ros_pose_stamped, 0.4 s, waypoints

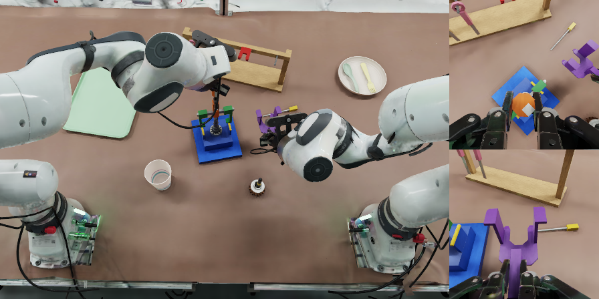R 268 -166 148, 67 16 -72, 23 -97 -1, 14. L 315 28 332, 43 -25 -87, -53 -85 -1, 22. Camera -262 6 1100, 44 -1 -90, 1 -100 2
right_pose: {position: {x: 0.2675, y: -0.1655, z: 0.1478}, orientation: {x: -0.921, y: -0.106, z: -0.371, w: 0.046}}
right_gripper: {position: 0.0142}
left_pose: {position: {x: 0.3146, y: 0.0280, z: 0.3318}, orientation: {x: 0.929, y: -0.267, z: 0.248, w: 0.063}}
left_gripper: {position: 0.0218}

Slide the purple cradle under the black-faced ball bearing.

right_pose: {position: {x: 0.2671, y: -0.1669, z: 0.1472}, orientation: {x: -0.922, y: -0.106, z: -0.371, w: 0.045}}
right_gripper: {position: 0.0003}
left_pose: {position: {x: 0.3134, y: 0.0280, z: 0.3138}, orientation: {x: 0.929, y: -0.263, z: 0.252, w: 0.065}}
left_gripper: {position: 0.0000}
